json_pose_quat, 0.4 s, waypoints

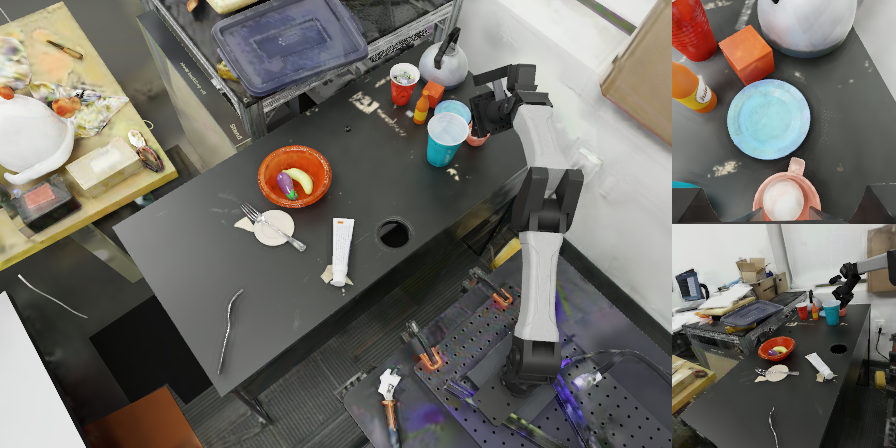R 465 -406 49, 59 -17 -79, -30 -95 -1, 39. Camera 100 398 1071, 35 -30 -89, -64 -77 1
{"arm": {"position": [0.465, -0.406, 0.049], "rotation": [0.044, 0.935, -0.145, 0.322], "gripper": 0.039}}

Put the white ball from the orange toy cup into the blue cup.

{"arm": {"position": [0.468, -0.405, 0.037], "rotation": [0.041, 0.935, -0.141, 0.323]}}
